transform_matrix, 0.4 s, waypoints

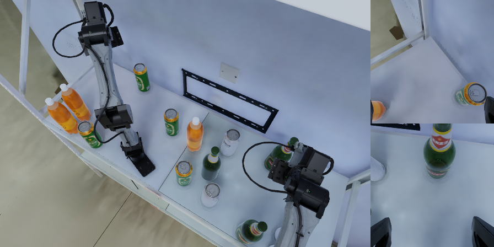R 332 -161 284, 48 28 -83, 49 -87 -1, 72. L 120 621 395, 16 71 -69, 97 -23 -1, 96. Camera -83 -144 1029, 31 38 -87, 78 -63 0
right matrix: 0.724 0.492 0.484 0.332 0.404 -0.871 0.281 -0.161 0.559 -0.008 -0.829 0.284; gripper: 0.072
left matrix: 0.162 0.974 0.156 0.120 0.672 -0.225 0.706 0.621 0.723 -0.010 -0.691 0.395; gripper: 0.096

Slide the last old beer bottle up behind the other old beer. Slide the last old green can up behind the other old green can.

right matrix: 0.686 0.507 0.523 0.415 0.408 -0.862 0.301 -0.136 0.603 0.007 -0.798 0.298; gripper: 0.074
left matrix: 0.217 0.954 0.205 0.219 0.802 -0.294 0.519 0.619 0.556 0.052 -0.830 0.319
